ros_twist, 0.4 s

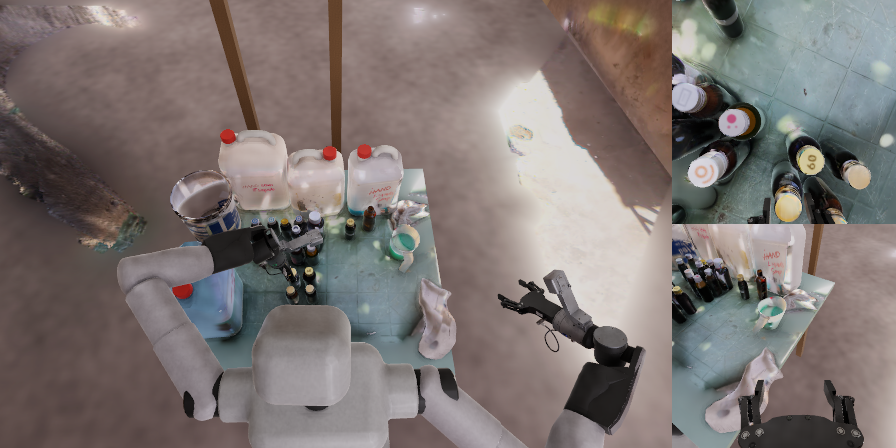R 264 -522 300, 70 42 -58, 51 -86 -2, 70. L 407 117 104, 7 -16 -98, -90 -43 0, 40. Camera -81 -38 1298, 49 0 -87, -1 -100 -1

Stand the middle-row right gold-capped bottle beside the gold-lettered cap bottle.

right_twist: {linear: {x: 0.000, y: 0.000, z: 0.000}, angular: {x: 0.00, y: 0.00, z: 0.00}}
right_gripper: {position: 0.070}
left_twist: {linear: {x: -0.003, y: 0.010, z: 0.144}, angular: {x: 0.00, y: 0.00, z: 0.00}}
left_gripper: {position: 0.041}
